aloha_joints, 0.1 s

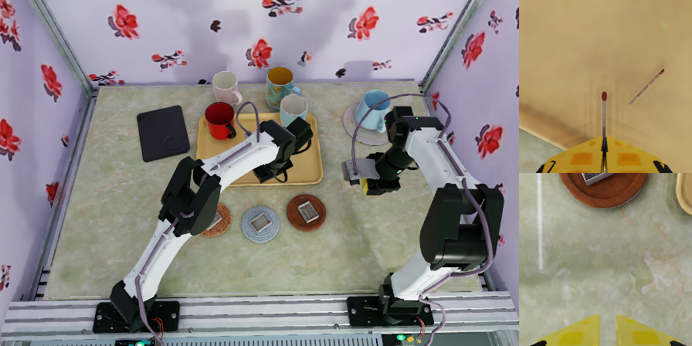R joints -2 94 73 -71 -15 -97, 282 -271 120, -2 26 -96, 100 9 0, 9. L joints -46 138 122 -68 -18 -73, 377 -16 49, 28 15 -95, 47 -88 0, 0. Camera -158 16 955, 51 -1 -86, -2 -100 0
[-0.802, 2.414, 2.122, -1.179, -0.315, -1.277, 0.00, -0.034, 1.634, 1.267, -1.231, -0.267, -1.700, 0.10]

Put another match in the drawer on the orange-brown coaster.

[-0.782, 2.229, 1.824, -0.996, -0.278, -1.058, 0.00, -0.033, 1.634, 1.267, -1.231, -0.267, -1.700, 0.10]
